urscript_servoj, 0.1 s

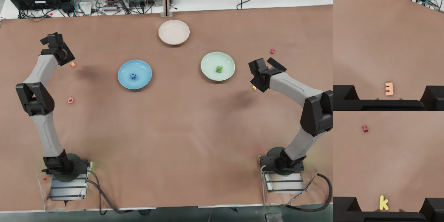R joints 19 109 75 -36 40 60, 403 -473 68, 45 -52 -72, -75 -66 1, 36. L joints 2 137 120 -33 -20 -23, 587 588 78, 59 36 -72, 53 -85 2, 37. Camera -106 6 1023, 36 2 -93, -1 -100 -3
servoj([0.3297, 1.8984, 1.3074, -0.6323, 0.6955, 1.0461]) # right
rq_move(131) # right
servoj([0.0388, 2.3912, 2.0898, -0.5690, -0.3407, -0.4092]) # left
rq_move(126) # left

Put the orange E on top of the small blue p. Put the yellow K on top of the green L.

servoj([0.3261, 1.9093, 1.3060, -0.6120, 0.7104, 1.0477]) # right
rq_move(132) # right
servoj([0.0427, 2.3989, 2.0813, -0.5459, -0.3710, -0.4113]) # left
